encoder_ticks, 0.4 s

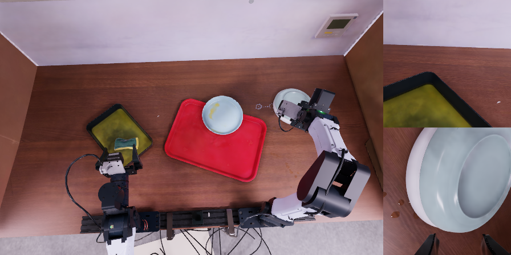R joints -25 97 63 -22 1 -89, 387 -427 118, 49 -25 -83, 75 -36 55, 26. L joints 5 1 0 -5 0 0, 245 272 183, 99 10 -10, 10 -100 -1, 96. Camera 29 26 908, 37 -1 -93, -4 -100 0
1760,3155,2765,1794,2057,1040,26,2110,2055,2051,1987,2050,2045,96

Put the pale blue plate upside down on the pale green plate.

1814,3116,2788,1727,2047,1283,26,2110,2055,2051,1987,2050,2045,96
